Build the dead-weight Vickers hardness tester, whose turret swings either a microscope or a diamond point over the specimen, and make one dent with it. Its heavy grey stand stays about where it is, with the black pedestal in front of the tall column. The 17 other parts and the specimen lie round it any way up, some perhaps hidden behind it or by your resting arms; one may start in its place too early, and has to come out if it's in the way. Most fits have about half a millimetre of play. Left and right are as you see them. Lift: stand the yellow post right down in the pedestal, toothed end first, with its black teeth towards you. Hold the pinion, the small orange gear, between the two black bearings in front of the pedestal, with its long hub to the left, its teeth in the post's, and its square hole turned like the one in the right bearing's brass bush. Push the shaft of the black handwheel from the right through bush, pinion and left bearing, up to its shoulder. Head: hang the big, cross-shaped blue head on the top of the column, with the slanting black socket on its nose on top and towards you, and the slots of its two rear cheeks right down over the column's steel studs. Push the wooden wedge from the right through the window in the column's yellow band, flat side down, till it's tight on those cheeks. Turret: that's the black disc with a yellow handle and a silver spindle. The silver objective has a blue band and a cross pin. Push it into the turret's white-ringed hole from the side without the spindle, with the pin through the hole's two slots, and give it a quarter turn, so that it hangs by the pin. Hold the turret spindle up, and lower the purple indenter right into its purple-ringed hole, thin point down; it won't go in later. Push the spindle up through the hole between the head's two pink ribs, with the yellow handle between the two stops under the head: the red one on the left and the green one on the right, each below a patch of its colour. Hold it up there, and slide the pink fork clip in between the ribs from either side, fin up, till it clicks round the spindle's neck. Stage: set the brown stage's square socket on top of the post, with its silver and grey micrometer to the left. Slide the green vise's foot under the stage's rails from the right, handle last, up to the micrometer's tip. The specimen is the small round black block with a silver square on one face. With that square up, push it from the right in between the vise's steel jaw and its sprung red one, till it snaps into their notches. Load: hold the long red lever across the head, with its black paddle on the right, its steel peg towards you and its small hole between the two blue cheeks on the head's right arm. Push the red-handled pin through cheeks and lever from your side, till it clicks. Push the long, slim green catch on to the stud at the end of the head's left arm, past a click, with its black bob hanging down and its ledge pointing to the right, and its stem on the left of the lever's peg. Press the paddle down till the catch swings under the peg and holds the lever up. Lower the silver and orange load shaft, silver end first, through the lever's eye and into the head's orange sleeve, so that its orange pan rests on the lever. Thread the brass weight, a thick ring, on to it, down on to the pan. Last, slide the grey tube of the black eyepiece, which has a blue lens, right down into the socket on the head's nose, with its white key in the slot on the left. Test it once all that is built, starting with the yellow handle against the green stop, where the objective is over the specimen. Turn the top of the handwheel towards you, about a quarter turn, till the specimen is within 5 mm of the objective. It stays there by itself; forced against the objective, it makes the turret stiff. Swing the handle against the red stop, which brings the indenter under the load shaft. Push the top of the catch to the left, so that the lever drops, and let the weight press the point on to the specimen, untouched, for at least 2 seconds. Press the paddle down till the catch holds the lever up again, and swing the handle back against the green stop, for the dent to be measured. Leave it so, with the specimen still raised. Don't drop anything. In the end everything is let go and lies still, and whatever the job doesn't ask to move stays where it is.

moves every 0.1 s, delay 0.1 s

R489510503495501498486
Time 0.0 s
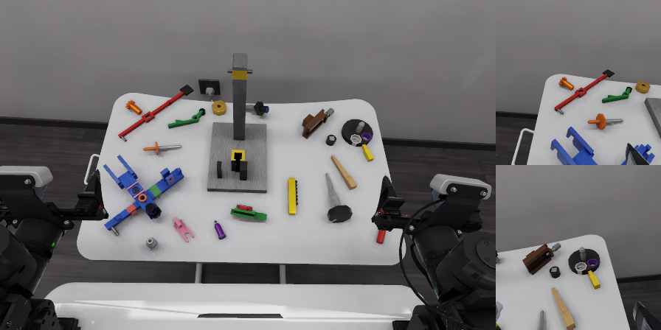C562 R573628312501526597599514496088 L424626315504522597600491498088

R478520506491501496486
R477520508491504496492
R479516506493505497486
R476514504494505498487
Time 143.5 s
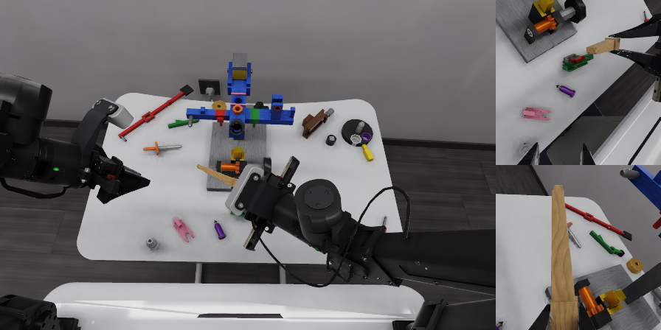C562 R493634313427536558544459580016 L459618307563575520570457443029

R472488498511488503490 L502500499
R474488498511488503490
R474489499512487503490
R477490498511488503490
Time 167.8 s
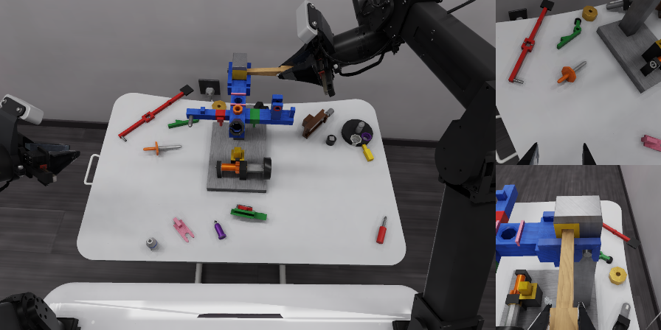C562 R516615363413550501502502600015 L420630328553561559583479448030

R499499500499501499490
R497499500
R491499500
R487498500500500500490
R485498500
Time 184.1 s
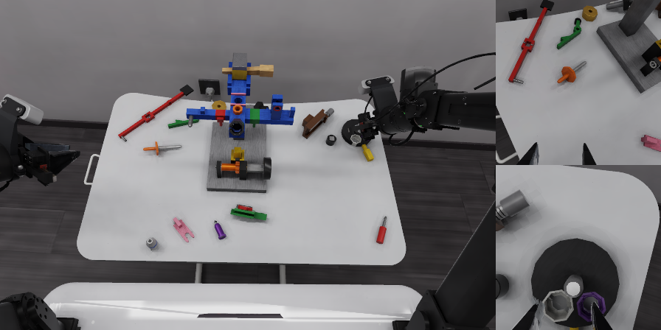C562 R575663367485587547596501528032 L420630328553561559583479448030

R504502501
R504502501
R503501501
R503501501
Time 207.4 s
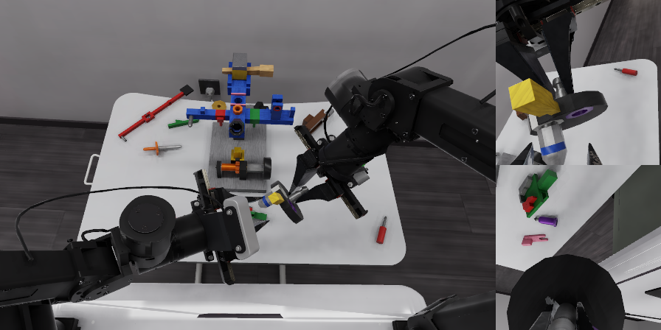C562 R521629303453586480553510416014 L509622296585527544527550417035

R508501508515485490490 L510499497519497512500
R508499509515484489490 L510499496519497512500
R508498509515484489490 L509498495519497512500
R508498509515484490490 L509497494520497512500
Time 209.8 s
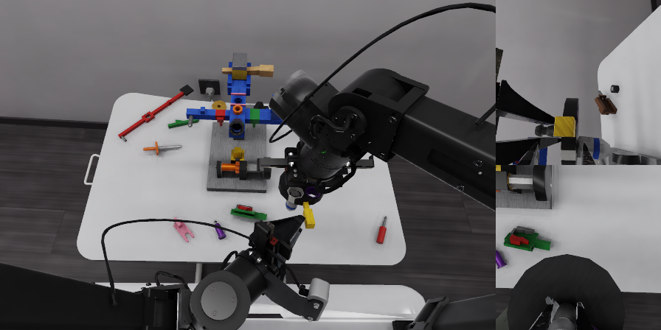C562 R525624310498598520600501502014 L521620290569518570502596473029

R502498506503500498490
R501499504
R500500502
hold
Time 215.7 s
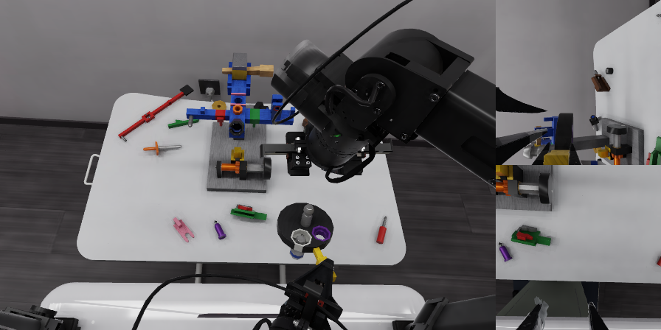C562 R525611309500597523600499503028 L526604270550527582502595468013

L488474492503495497490
L486476495504495497490
L484471495504495496490
L482460492504495494490
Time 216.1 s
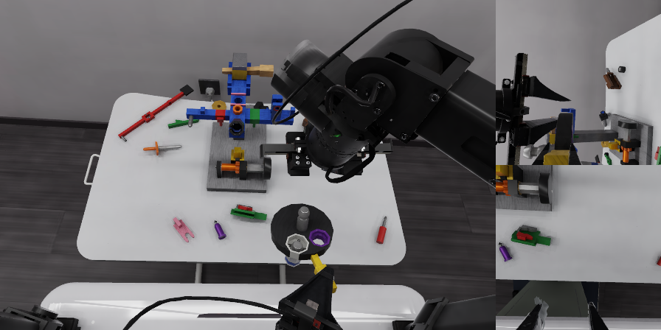C562 R525611309500597523600499503028 L523594266549522584509595470013

L486472497503496496490
L485475500503496496490
L483470500503496495490
L479460499503496492490
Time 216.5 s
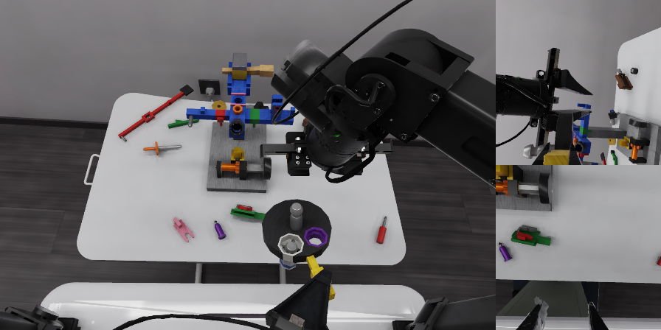C562 R525611309500597523600499503028 L519583264548518586516594471013

L484472501503496495490
R492509496500498501500 L483474503502496495490
R484519492500495503500 L480471505501496494490
R478524490501493504500 L476463506501496492490
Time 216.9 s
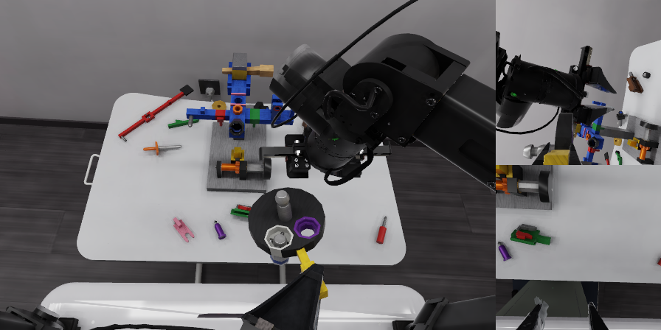C562 R524613308500597523600499504028 L515574263548515586523593471013

R483514495501496504500 L482474506502496494490
R483517497502496504500 L482478509501497495490
R480526496502494504500 L480476512499497495490
R477533494503492504500 L475469515498497493490
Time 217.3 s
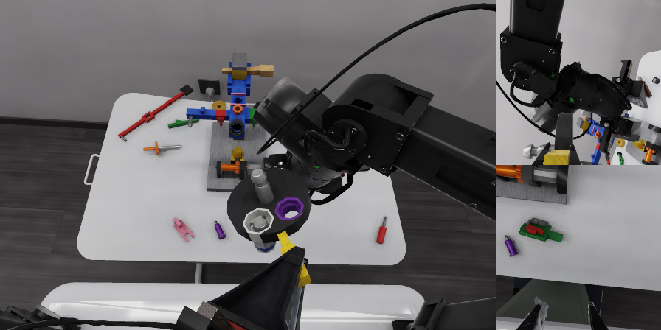C562 R518623304496597524599502511028 L508563266548512587534589469013

R482521498503494504500 L481480512500497496490
R481520498503494504500 L481485516498497497490
R478525496504493503500 L479484521497497497490
R475532493504491503500 L474481525495498495490
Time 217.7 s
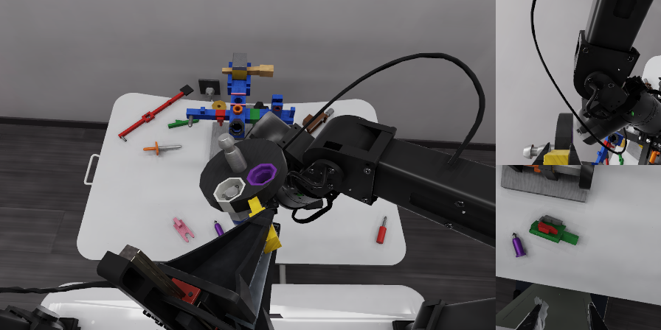C562 R512632302490596526598505519028 L501555272546513588541585466013

R482521497504494503500 L482486517497499497490
R481520498504494502505 L485493519496500499490
R478524497505493502505 L484499524494501501490
R474531493505491502500 L478497530493501500490
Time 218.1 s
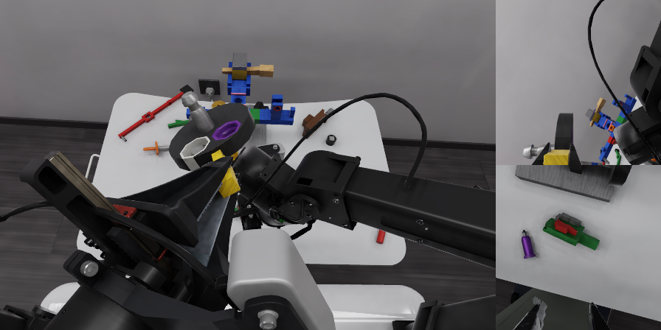C562 R506642300487595529596505527032 L494551280546517587546579460013

R481520497505494502500 L485499520496501500490
R481519498505494501500 L489506519497504503490
R479524497505494501500 L489512524497506505490
R476532493505492500500 L485511529497507505490
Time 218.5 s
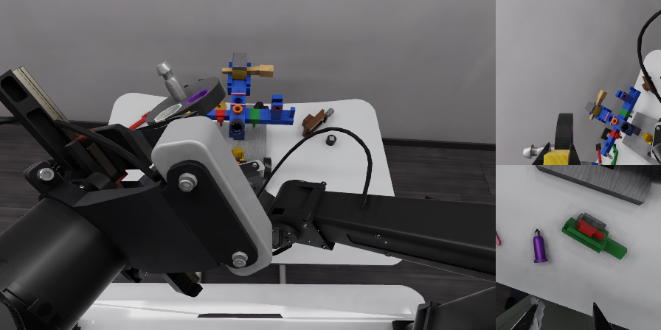C562 R500649298484593533594505533033 L488552288547522585545577455013

R482520496504494501500 L491507519498505503490
R483521499504495500500 L496511515501508505490
R483527501504496499500 L495517519503510508490
R482535499503495499500 L492517523505512508490
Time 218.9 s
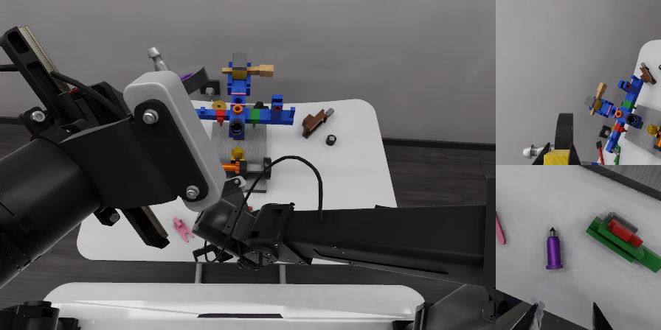C562 R494659296483592535592502540033 L483556298551527582539578450013

R486521500503496500500 L498509513504509505490
R492508501502498501500 L498511511507511506490
R496500502 L496516514510512508490
R497500501 L495512512509510507490
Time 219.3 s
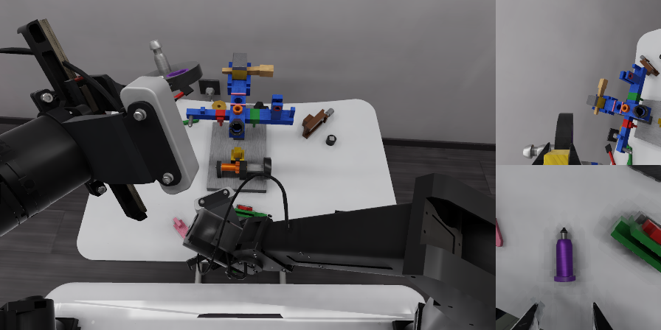C562 R491667296483592536591500542033 L478564306557527577525584452013

R498500501 L499508508510510505490
R498500501 L497508507510510505490
L496508508510509506490
L499503504507507504490
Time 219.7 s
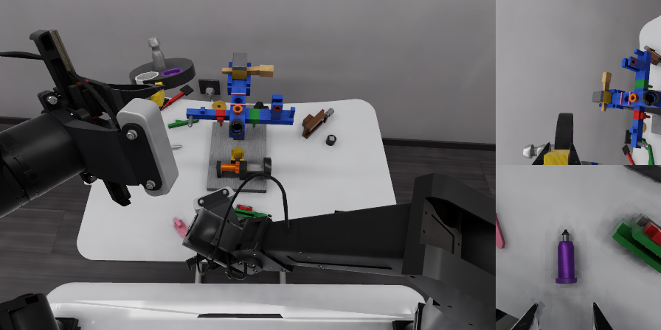C562 R490667296482591537590500543033 L476569309563524574513590459013

L500502502507506503490
L499503502507505502490
L498503502507505502490
L499502502506505502490
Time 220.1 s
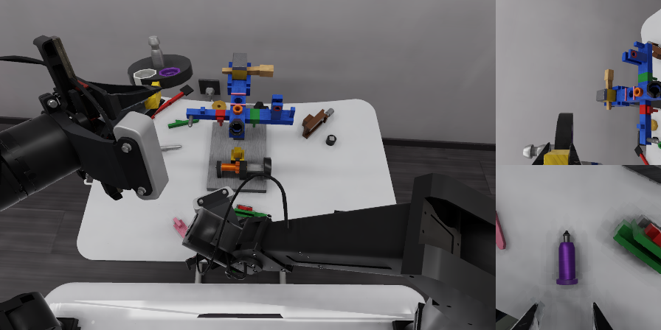C562 R490667296482591537590500543033 L474571311565522572508593464013

L499502501506505502490
L499503501506505502490
L499501501505504502490
L501498500503503501490
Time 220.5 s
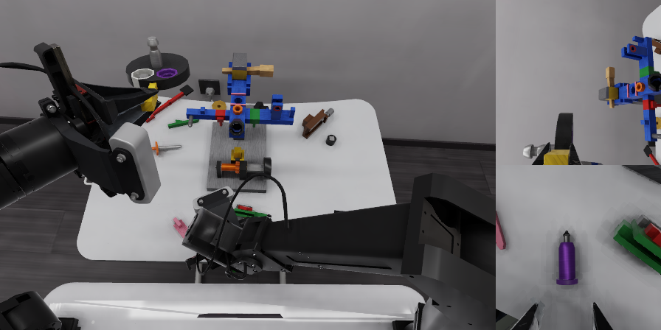C562 R490667296482591537590500543033 L473573312567520571503595469013

L502497499
L502497499
L502498499
L502497499
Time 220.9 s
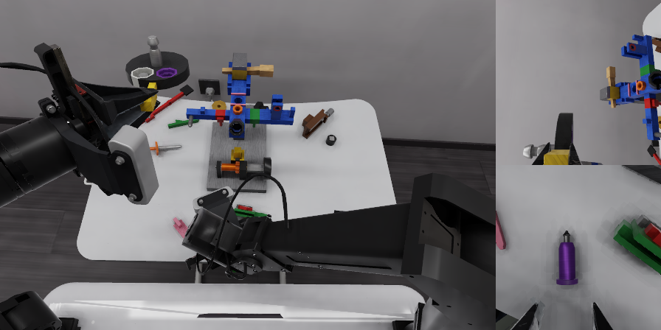C562 R490667296482591537590500543033 L473573312568520571503595470013

L502498500
hold
hold
hold
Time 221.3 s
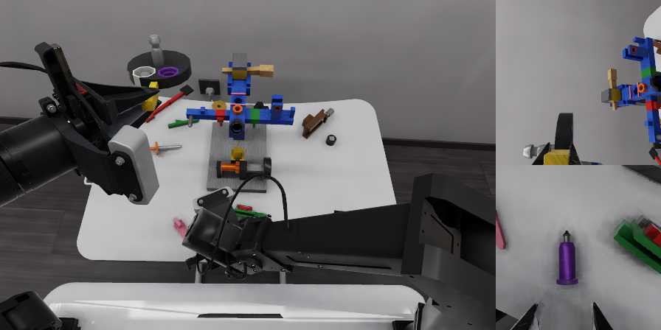C562 R490667296482591537590500543033 L473573312569520570503596471013

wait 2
R498510504
R496520508
R496521509
R496515508
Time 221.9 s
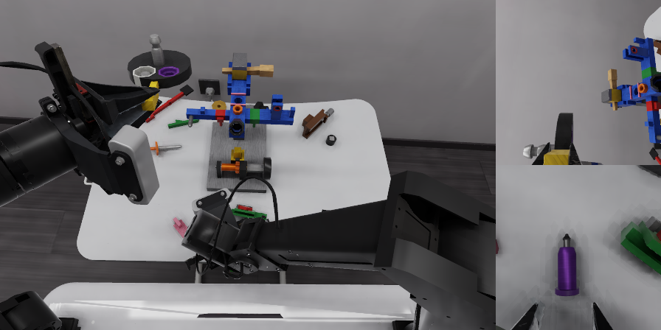C562 R490672298483591537590499543033 L473573312569519570503596471013

R496508504
R497504501
R498502500
hold
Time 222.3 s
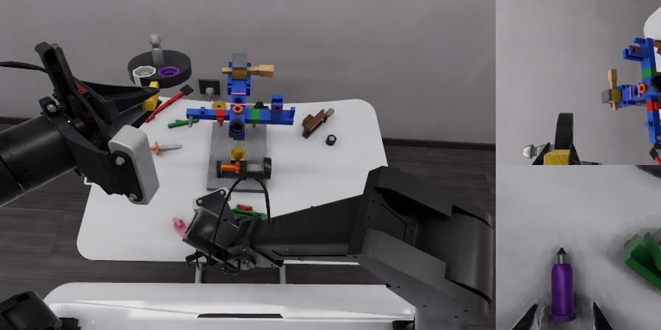C562 R489674300483591538590500543033 L473573312569519570503596471013

hold
hold
hold
R500500499499500500467
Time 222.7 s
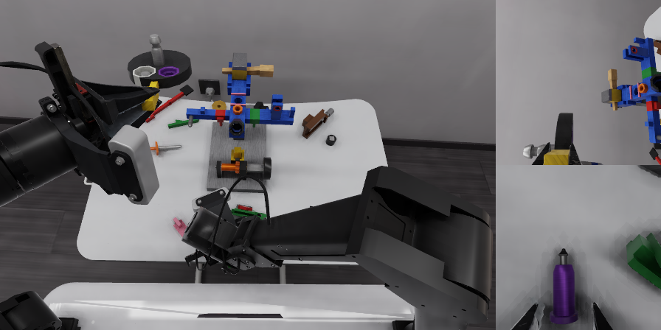C562 R488675299482591537590500543033 L473573312569519570503596471013

R500500499499500500467
R501500500500500500480
R501500500500500500483
R501500500500500500483
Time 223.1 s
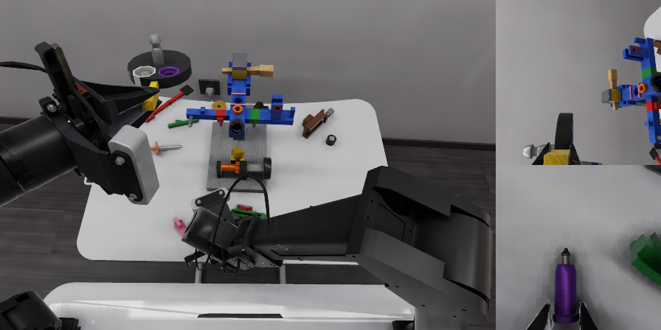C562 R488675299482591537590501543017 L473573312569519570503596471013

R501500500500500500483
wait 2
R501489499
R501478499
R500470499
R499469499
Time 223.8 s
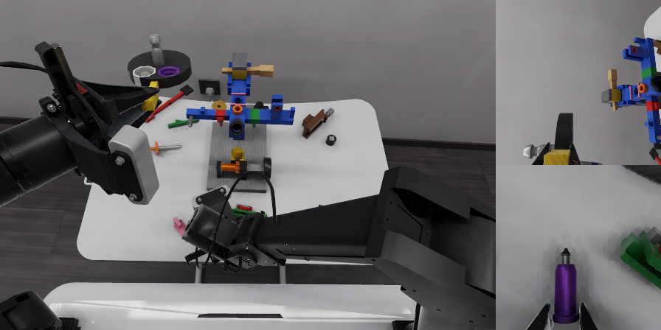C562 R489668299482591537590501543017 L473573312569519570503596471013

R500480499
R501492499
hold
hold
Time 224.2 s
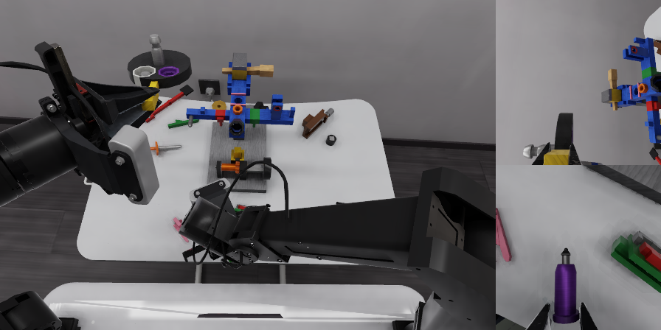C562 R489664299482591536590500544017 L473573312569519570503596471013

R499498500
hold
R499498500
R499498501
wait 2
R512494503500501500490 L509509492
R526489506500502499490 L518518485
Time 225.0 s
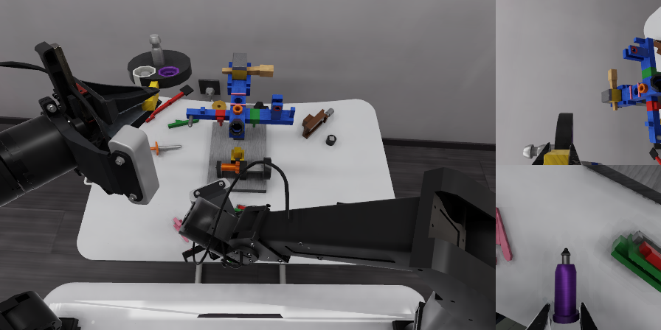C562 R490663299482591537590501543017 L475573311569519570503596471013

R534486507499503499490 L522525482
R524492504 L513516490
R524493502499500499490 L512514490500497498490
R528492502499500499490 L516517487500498498490
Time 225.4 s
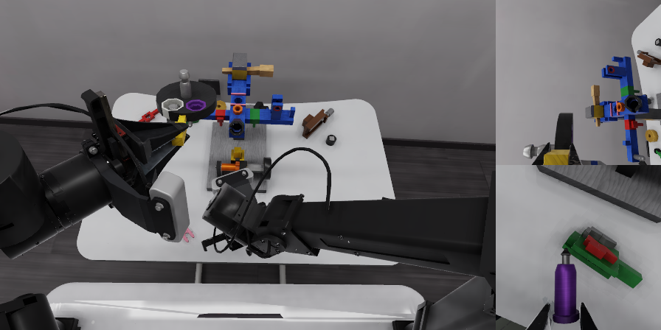C562 R500658301483591537592501540017 L482581304570519569502596472013

R535489504499501499490 L520524482
R524493502 L512516489
R524494501498501499490 L511514489500497499490
R528493502 L514517485500497498490
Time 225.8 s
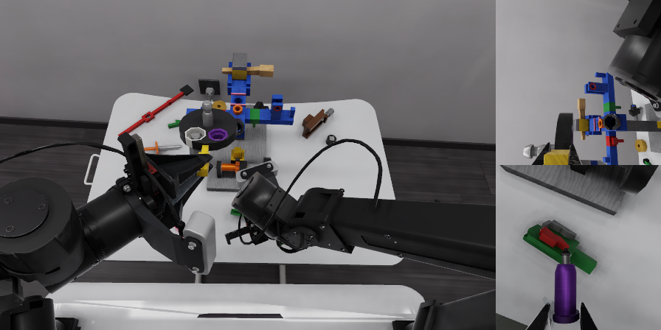C562 R510654303484591538593501537017 L489588298570519568501596472013

R535490504498502499490 L518524480
R524494502 L511516488500497499490
R524495501498500498490 L510513488501497499490
R529494501498501499490 L512517483501497499490
